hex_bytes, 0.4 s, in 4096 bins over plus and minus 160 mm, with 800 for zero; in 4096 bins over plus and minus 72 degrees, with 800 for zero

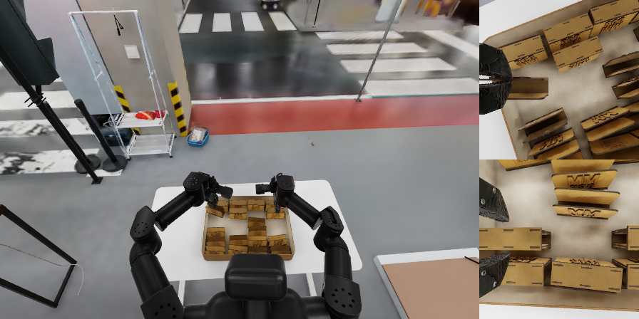R 200 1136 695, 0 100 1, 0 -1 100, 42. L -144 1058 669, 9 99 9, -36 12 -93, 3. Camera 1249, -1 72 69, 100 1 0

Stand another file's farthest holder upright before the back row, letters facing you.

8037E375E8008008008C88128048007FA800A3CFFF
